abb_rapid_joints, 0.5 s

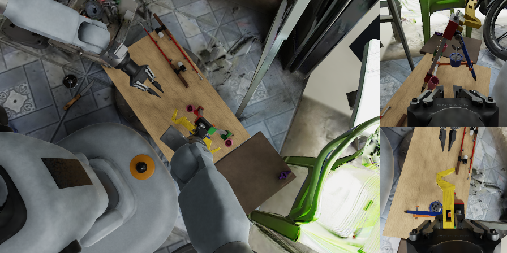R joints 58 61 -115 123 64 -24 -2, 407 -38 453, 29 32 -90, 91 19 36, 22. L joints -24 -19 104 -103 -57 -10 22, 399 164 361, 28 -73 -62, -93 -36 0, 19. Camera 279 -181 1424, 13 17 -98, 81 -58 0
T_ROB_R: MoveAbsJ [57.5,60.8,-114.7,122.5,63.8,-24.5,-2.3], vmax, fine, tool0;
T_ROB_R: g_MoveTo 21.7;
T_ROB_L: MoveAbsJ [-23.8,-18.9,104.4,-103.2,-57.3,-10.0,22.0], vmax, fine, tool0;
T_ROB_L: g_MoveTo 19.2;

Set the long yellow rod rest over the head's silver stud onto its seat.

T_ROB_R: MoveAbsJ [58.4,62.3,-115.3,120.9,64.9,-22.7,-3.0], vmax, fine, tool0;
T_ROB_R: g_MoveTo 0.0;
T_ROB_L: g_MoveTo 20.0;
